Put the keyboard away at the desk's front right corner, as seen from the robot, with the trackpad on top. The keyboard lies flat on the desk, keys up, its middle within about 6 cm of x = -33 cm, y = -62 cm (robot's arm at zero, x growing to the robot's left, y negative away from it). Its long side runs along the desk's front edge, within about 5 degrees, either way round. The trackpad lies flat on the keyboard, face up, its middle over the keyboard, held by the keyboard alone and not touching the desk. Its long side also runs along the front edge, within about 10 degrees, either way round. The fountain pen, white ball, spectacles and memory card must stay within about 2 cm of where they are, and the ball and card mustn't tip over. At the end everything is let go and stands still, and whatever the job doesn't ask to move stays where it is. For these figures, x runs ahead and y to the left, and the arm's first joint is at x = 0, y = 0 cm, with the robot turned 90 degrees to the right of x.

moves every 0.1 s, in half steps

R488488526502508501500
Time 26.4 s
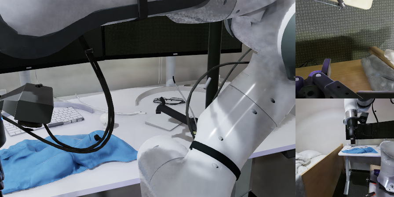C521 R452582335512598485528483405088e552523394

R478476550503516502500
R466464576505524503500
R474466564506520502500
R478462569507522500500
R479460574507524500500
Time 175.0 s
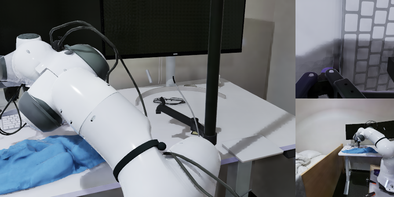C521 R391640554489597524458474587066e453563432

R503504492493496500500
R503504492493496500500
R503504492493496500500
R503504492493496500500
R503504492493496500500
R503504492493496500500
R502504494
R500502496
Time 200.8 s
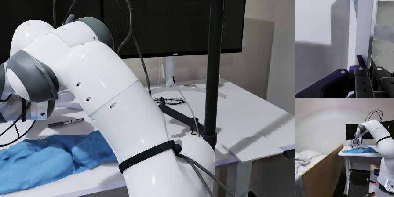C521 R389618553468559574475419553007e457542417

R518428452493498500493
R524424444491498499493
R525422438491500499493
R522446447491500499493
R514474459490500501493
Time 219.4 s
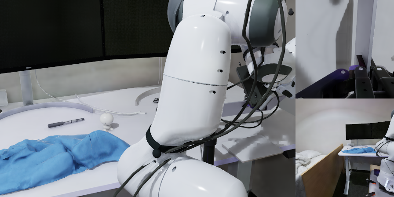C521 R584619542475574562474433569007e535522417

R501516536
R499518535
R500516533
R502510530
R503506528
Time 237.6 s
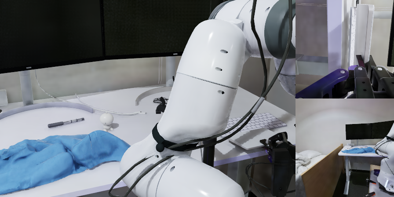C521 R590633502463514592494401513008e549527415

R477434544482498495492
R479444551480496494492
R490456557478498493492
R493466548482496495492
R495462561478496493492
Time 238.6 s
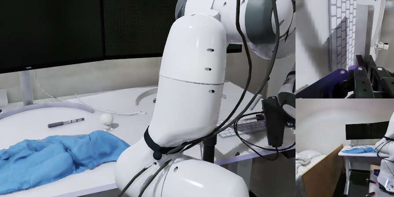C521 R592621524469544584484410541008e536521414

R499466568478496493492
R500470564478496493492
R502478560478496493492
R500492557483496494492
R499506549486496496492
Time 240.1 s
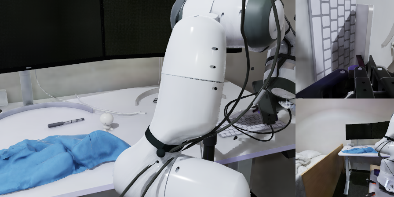C521 R593622540472559576480419556008e536524422

R492498509
R492498509
R492498509
R493500507
R496500502
hold
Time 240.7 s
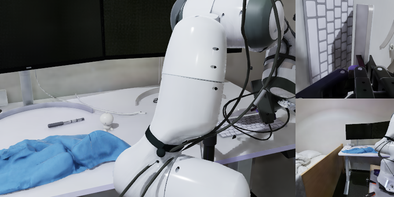C521 R592622542471559576479419555008e536525423

R502500497
hold
hold
R496500500
R494500498
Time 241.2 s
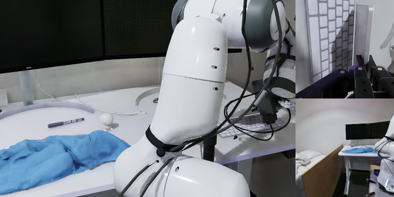C521 R592622541471559575479419555008e536525422

R496500500
hold
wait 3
R501504498
R501508498
R501512498
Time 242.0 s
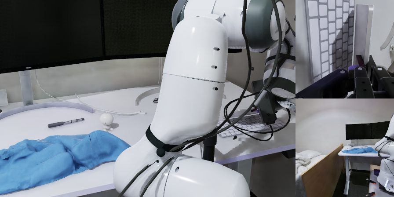C521 R592623541471559575479419555008e536525423

R500514500
R500514500
R500514500
R501508503
R501508503
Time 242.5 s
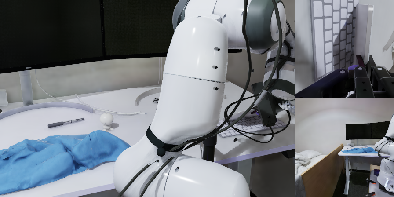C521 R592624541470559575478419555008e537526423

R501512498500502500514
R502516497500502500513
R505524489496502500515
R507530485494502498507
R507536481490502496506
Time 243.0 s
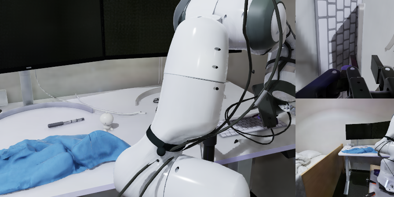C521 R592626540470560574478420556024e537526424

R508538477489502495500
R509540475487502494505
R509540475487504494500
R508534479487504494500
R506532480489506495500
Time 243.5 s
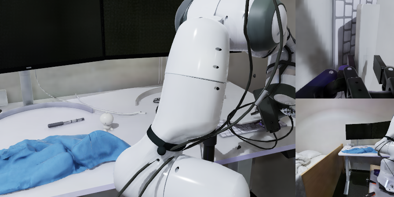C521 R593631538470564571475423559030e538527425

R505530482489506495500
R504528483489506495500
R504528483488506497506
R504530483488506497506
R502528485489508495500
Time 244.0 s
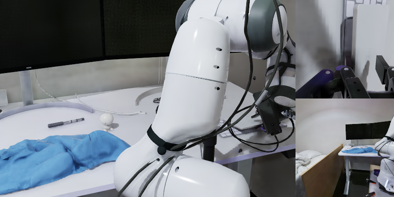C521 R594634536471566569474425561036e538527425

R503522488490508496500
R502518489492506497500
R499514490492506497500
R499512490492506497500
R499512490492506497500
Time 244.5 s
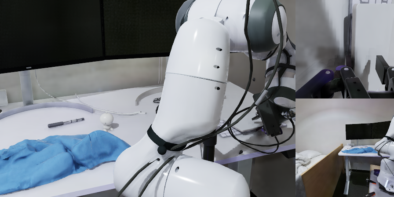C521 R594635536472568568474427563036e538528426

R498510492494506498500
R497506493
R499502494
R498498496
R499494497
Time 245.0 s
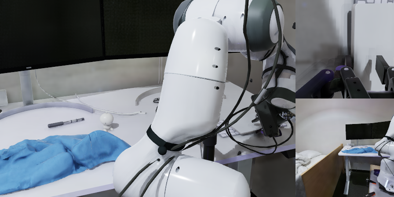C521 R594637535474570567475429565036e537528426

R499494497
R498494499
R498494499
R498494499
R498496499
hold
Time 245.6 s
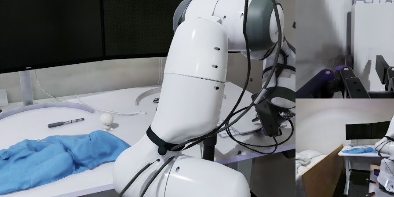C521 R594636535474570567475428565036e537527426

hold
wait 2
R499504497
R502508494497500498500
R505508489495500497500
R508506484493500496500
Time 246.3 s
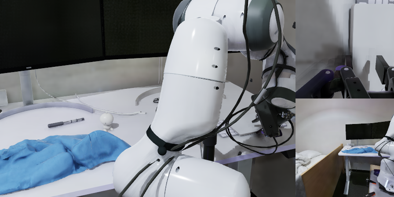C521 R594637534474571566475429566036e537527425

R510500480492500497500
R511496476494500498500
R508474469494500498524
R503452462496500500524
R498420451496500500520
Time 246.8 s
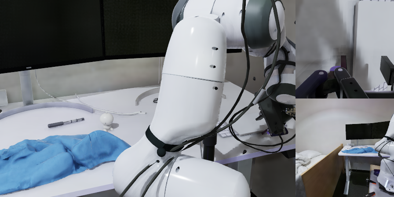C521 R597633529476574563473433569053e536524422

R492396445496500500511
R486382439
R481378436496498502500
R480380435496498502500
R481384436494498501500
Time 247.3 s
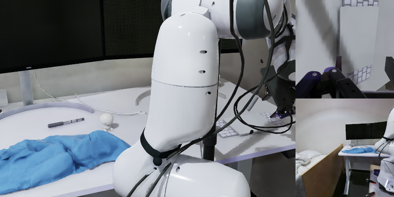C521 R597611519478576561472435571060e529517408

R482422453
R485458471
R487492487
R493510496
R496514500
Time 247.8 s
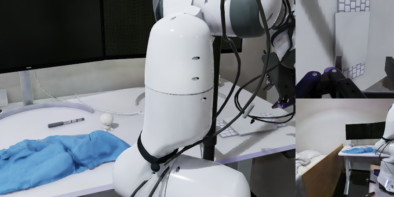C521 R595602514478576561472435571060e526514400

R499510502
R501506503
R504504505
R506502506
R506500506
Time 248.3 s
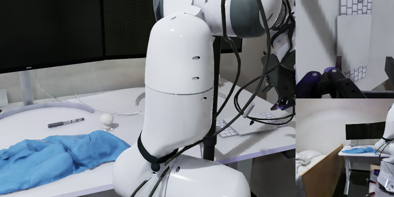C521 R595604514477577560473436572060e526514400

R506498506
R506496506
R504496505
R502498504
hold
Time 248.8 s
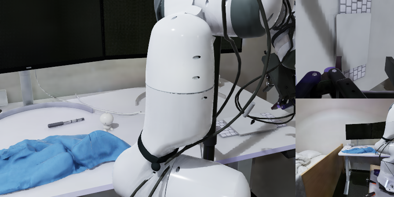C521 R595603515477577560472436572060e526514401

hold
hold
hold
hold
hold
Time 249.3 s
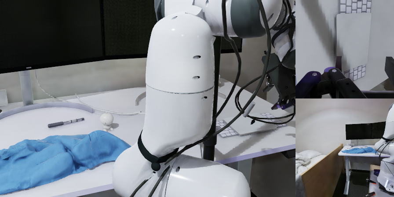C521 R595603515477577560472436572060e526514401

hold
hold
hold
hold
hold
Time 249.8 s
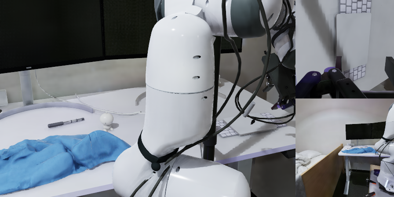C521 R595603515477577560472436572060e526514401

hold
hold
hold
hold
hold
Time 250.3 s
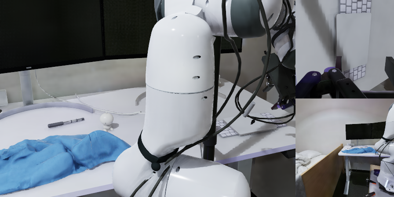C521 R595603515477577560472436572060e526514401

done
